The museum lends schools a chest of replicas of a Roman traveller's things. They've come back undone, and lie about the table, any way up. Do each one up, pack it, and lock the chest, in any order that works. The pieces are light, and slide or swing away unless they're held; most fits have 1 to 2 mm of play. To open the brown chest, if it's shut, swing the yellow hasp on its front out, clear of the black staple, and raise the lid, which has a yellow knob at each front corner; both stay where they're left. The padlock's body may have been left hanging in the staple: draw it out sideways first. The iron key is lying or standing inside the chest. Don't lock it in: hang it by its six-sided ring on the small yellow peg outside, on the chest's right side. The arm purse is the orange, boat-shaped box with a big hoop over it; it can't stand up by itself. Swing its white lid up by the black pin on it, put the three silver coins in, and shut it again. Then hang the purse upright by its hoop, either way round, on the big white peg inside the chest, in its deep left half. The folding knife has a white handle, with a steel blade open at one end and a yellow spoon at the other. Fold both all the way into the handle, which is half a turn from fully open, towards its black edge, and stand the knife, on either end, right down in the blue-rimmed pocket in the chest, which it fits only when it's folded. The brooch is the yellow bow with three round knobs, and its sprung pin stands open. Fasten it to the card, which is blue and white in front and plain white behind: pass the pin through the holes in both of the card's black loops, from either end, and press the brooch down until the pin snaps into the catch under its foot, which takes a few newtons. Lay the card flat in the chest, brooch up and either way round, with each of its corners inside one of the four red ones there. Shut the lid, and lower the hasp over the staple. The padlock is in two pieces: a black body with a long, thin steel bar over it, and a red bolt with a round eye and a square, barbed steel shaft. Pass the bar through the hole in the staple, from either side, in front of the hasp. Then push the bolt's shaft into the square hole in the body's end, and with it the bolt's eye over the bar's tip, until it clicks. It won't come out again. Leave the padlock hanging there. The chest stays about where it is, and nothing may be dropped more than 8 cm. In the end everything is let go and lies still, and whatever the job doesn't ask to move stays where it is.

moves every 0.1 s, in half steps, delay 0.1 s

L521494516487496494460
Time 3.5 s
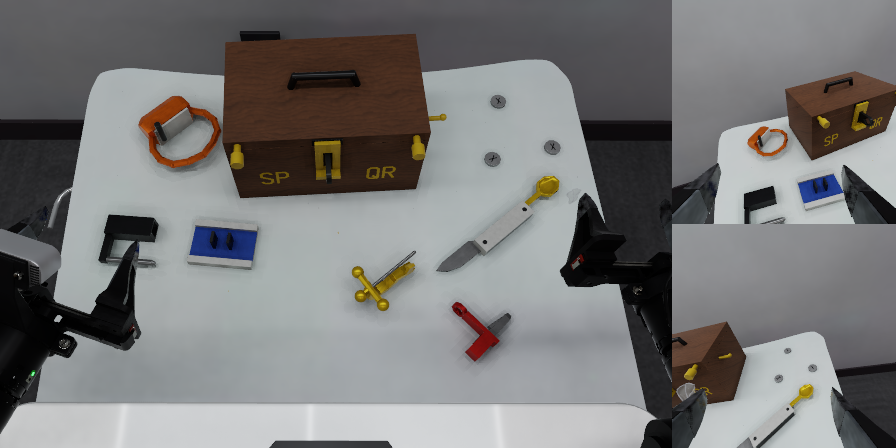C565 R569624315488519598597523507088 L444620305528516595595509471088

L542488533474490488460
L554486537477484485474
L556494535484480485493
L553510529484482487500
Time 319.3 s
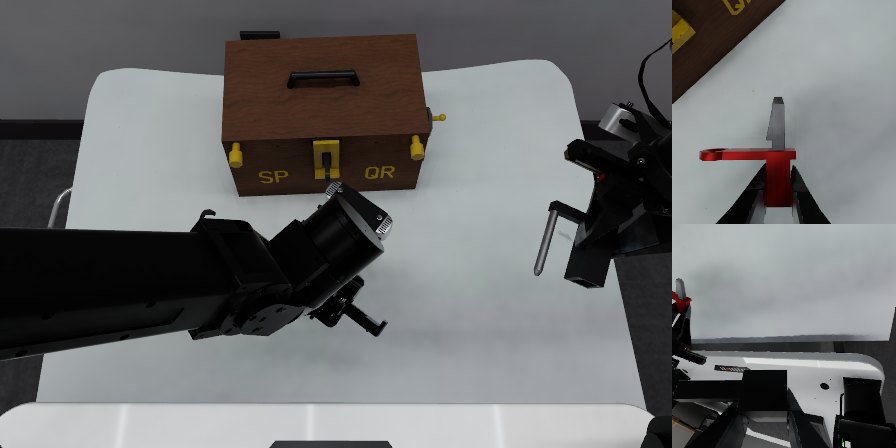C565 R556623299461590480590532469026 L498655308522588542577511437016

R462538506511538517490 L465490528531536508490
R458540520511540517490 L465492532533538507490
R455544534513540519490 L465496532532538505490
R455544540513540519490 L468496533532538505490
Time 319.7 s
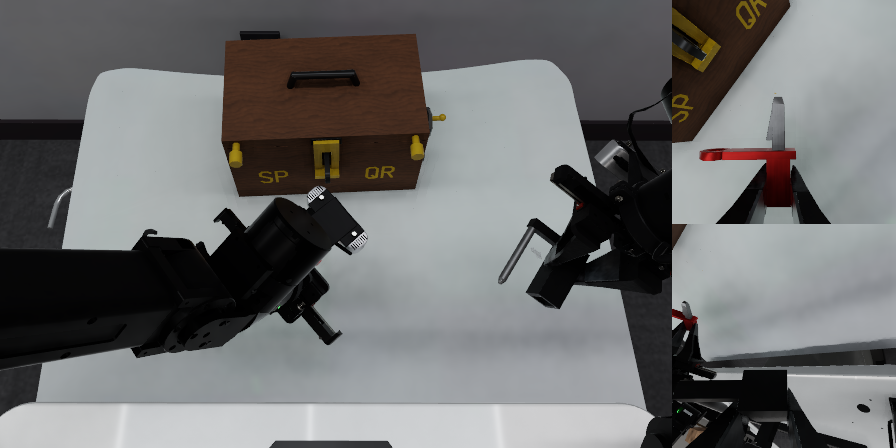C565 R550631299450586495577542452026 L489655312527581551562526426016

R452544550513540519490 L469496533533540503490
R452542554513540519490 L469496533533540503490
R451540557516542520490 L471494532533542503490
R449538559516542520490 L471494532534542505490
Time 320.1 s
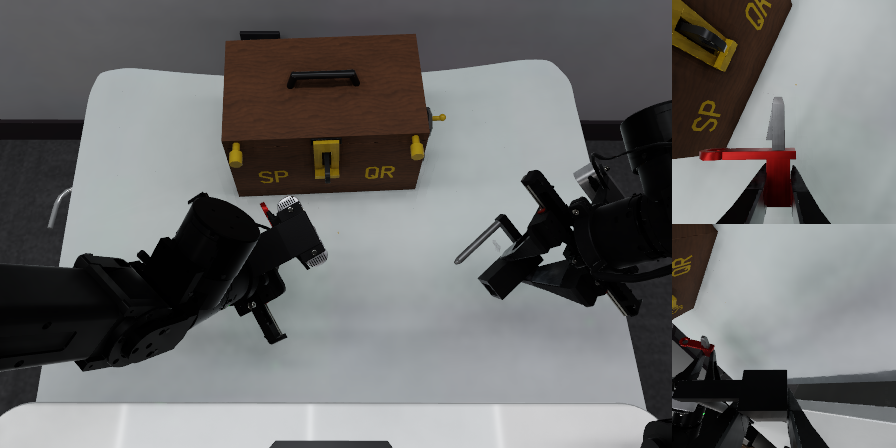C565 R542641305443581512559551438026 L481657316537573557543541420016

R446536562516540520490 L476494532534542505490
R448536568517542517490 L478496532534540505490
R466518553513530512490 L491494521522528502490
R464512554516528513490 L497494520522530502490
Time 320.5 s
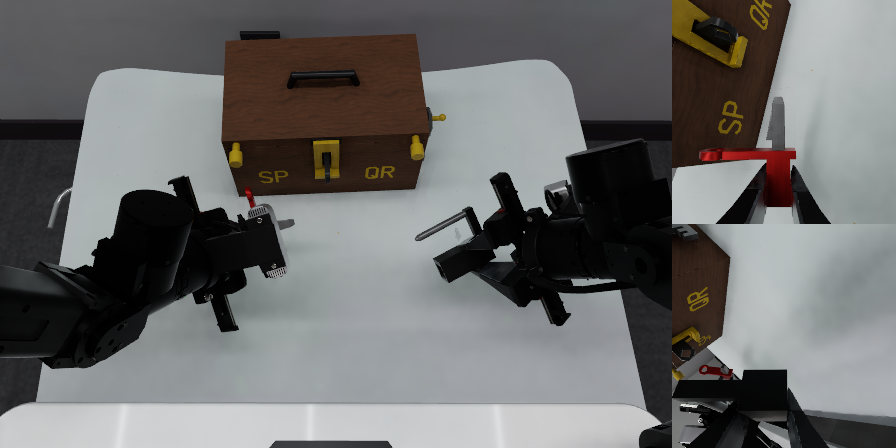C565 R534649312441575529540559430026 L475657321546565560525555421016

R454520555516532515490 L496496523524534502490
R464514545513526512490 L496496518522526501490
R458504554516528513490 L512492521522526501490
R451506557516528515490 L520492525522530502490
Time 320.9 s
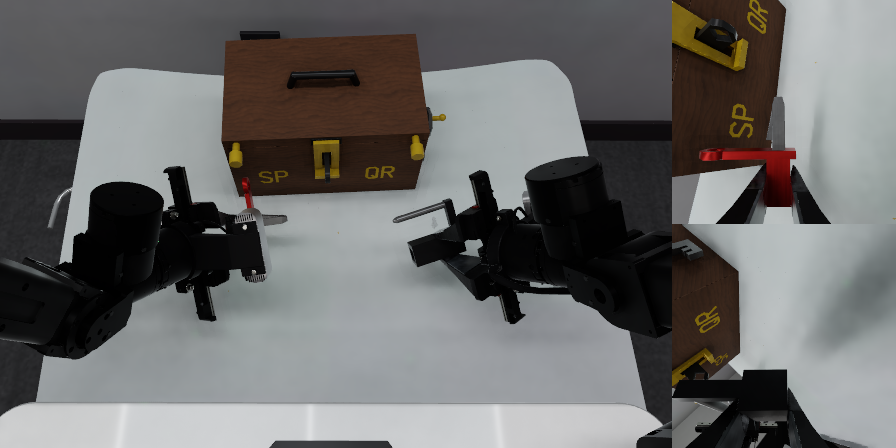C565 R527654318442570541527564428026 L474658324554560559512564424016

R451506552514528516490 L520492527522528502490
R457494550514524514490 L514492516515518499490
R461488544512518510490 L510494505508510497490
R466484540512514508490 L509494501505506496490
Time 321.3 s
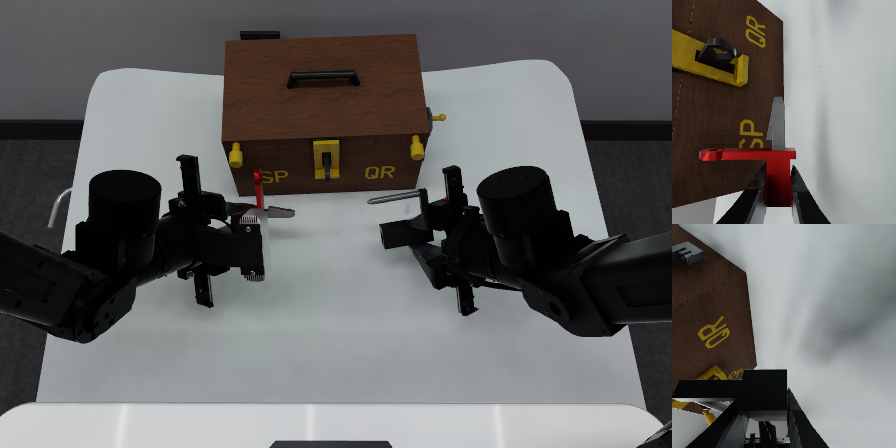C565 R519657324444566550514567427026 L475657327558556558503570429016

R472488534509514507490 L507494502503504497490
R476488528509512507490 L506496500503504497490
R481488524509510507490 L506496500
R483488523508508505490 L506496500
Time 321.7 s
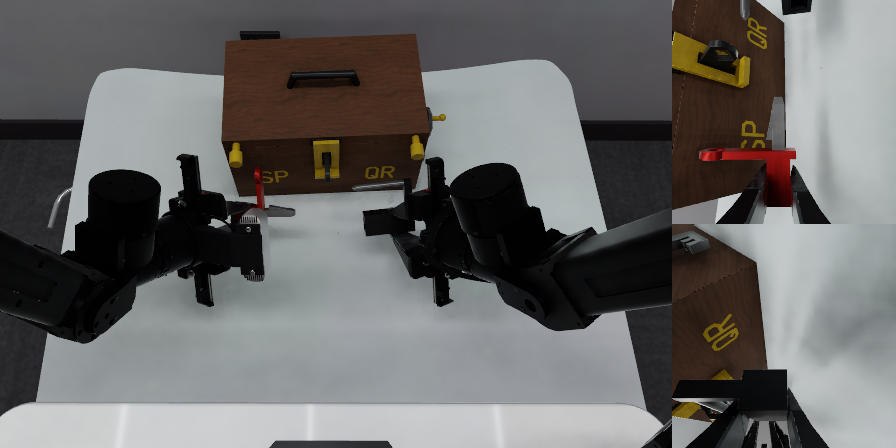C565 R516658327445564554509568428026 L475657328559556559503571429016

R483488523508508505490 L506496500
R481486524508508505490 L506496500
R482488521508508505490 L506496500
R488486519508506505490 L506496500
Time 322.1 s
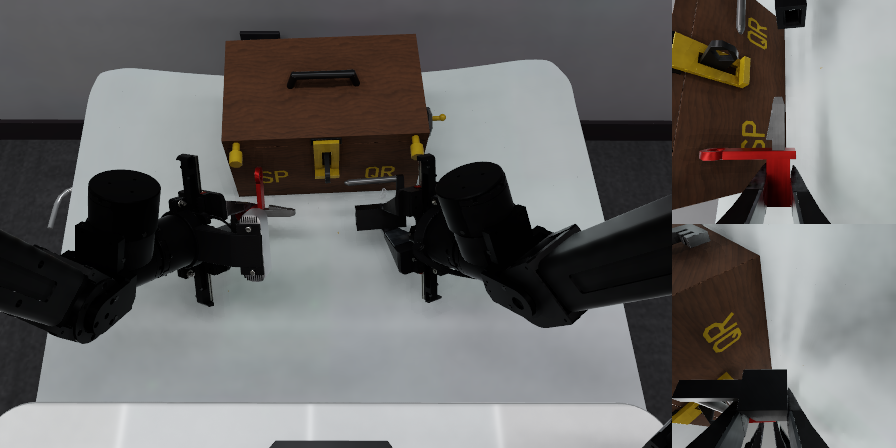C565 R513658329446563556507569428026 L475657328559556559503571429016

R493488515508504505490 L506496500
R495486515508504504490 L506498498
R497486514508504504490 L504498499
R496488512506504504490 L504498499
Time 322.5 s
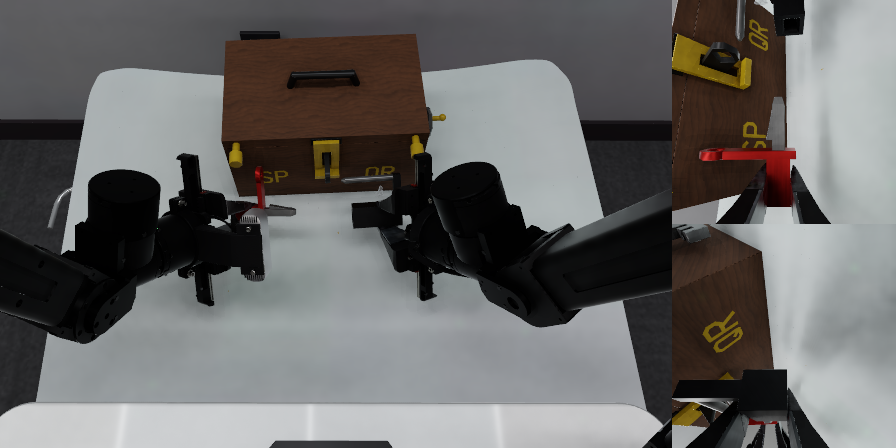C565 R513658329446563556506569428026 L476657328559555559503571430016

R496486512506504504490 L504498499
R496486512508504504490 L504498499
R496488512508502504490 L504498499
R496486512508502504490
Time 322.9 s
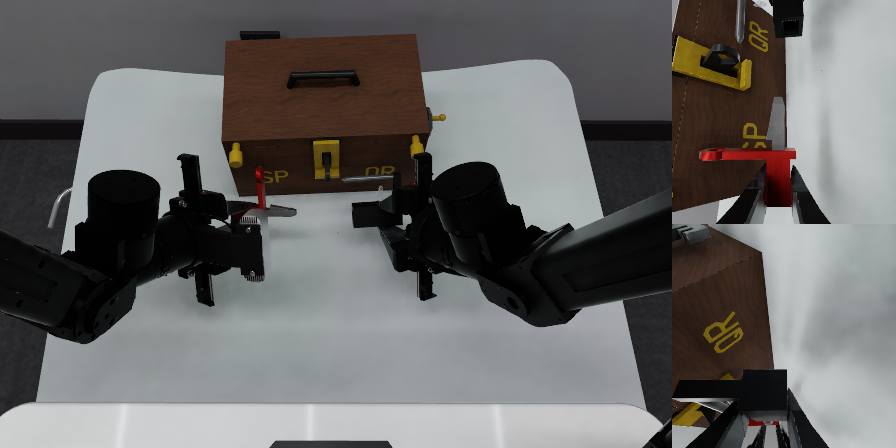C565 R513658329446563556506569428026 L476657327560555558503571430016

R496486512508502504490
R496488512508502504490
R496486512508502504490
R496486512508502504490
R496488512508502504490
R496488512508502504490
R496486512508502504490
R496488512506502504490
R496488512506502504490
R495488510508502504490
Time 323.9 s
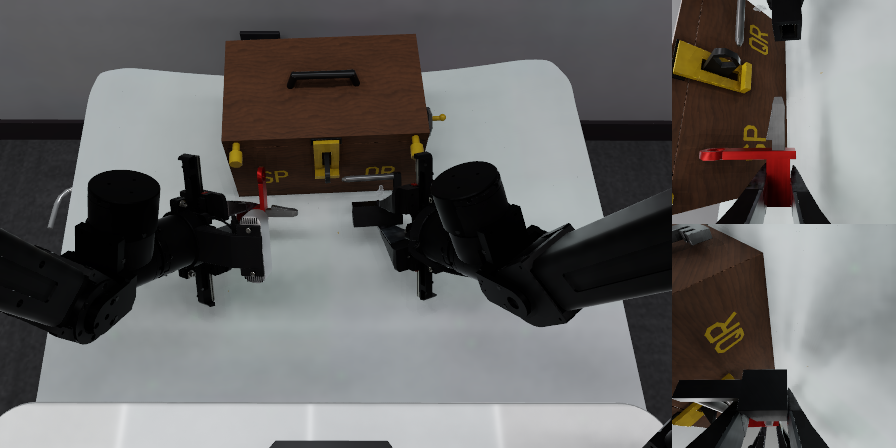C565 R513658329446563556506569428026 L476657327560555558503571430016

R495488510508502504490
R495488510506502504490
R495488510506502504490
R495488510506502504490
R495488510506502504490
R495488510508502504490
R495488510508502504490
R497490510505502502490
R496492508
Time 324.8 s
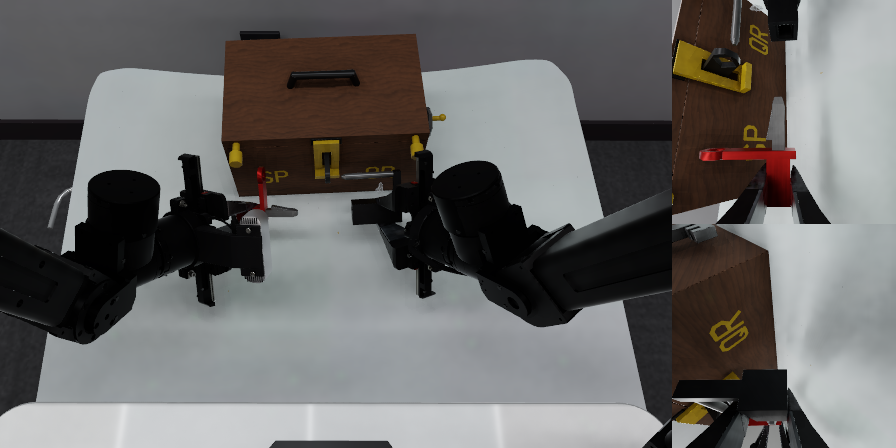C565 R513657330446562557505570429026 L476657327560555558503571430016

R498494507
R498494507
R498492507
R498492507
R498492507
R498494507
R498494507
R496492508
R496492508
R498492507
R498494507
R498494507
R498492507
R498492507
R498494507
R498494507
R498492507
R498492507
R498494507
R498494507
R498492507
R498492507
R498494507
R498494507
R494482513508504504490
R492472520513506506490
R495480515510504505490
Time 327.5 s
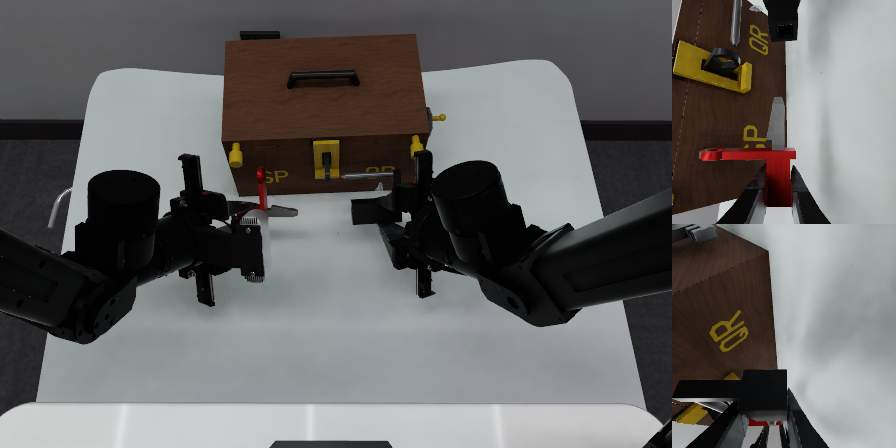C565 R512657330446561558505571430026 L476657327560555558503571430016

R497490510505502502490
R499500503500500500490
R500504500
hold
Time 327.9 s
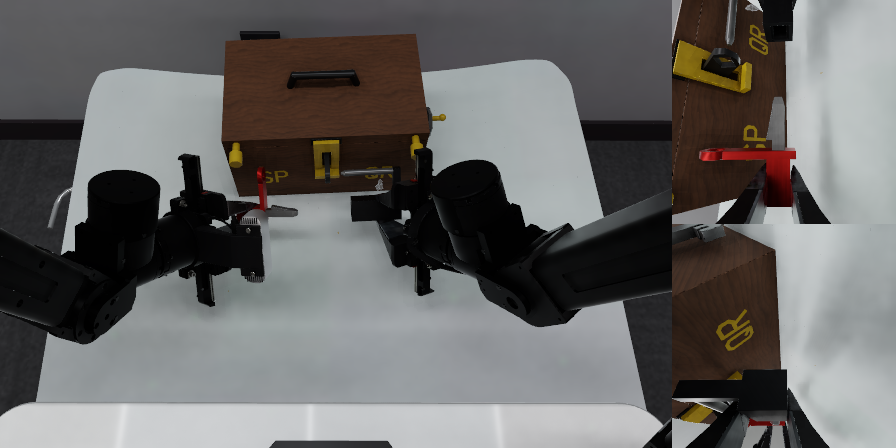C565 R513657330446561558504571430026 L476657327560555558503571430016

R500496504
R498492505
R498492505
R498492505
R496492506
R496492506
R496492506
R496492506
R496492506
R496492506
R496492506
R496492506
R496492506
R496492506
